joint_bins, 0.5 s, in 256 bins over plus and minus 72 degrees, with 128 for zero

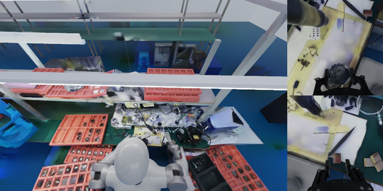R joints -30 28 7 -129 10 63 22, 315 -252 63, 50 20 -85, 37 -93 -1, 35. L joints -11 20 46 -108 1 61 -28, 337 -44 49, 28 -52 -81, -89 -46 -1, 46. Camera -56 -49 1276, 65 3 -76, 3 -100 -1

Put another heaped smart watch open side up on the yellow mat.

128 128 128 128 129 128 127 128 125 126 131 131 128 129 126 121
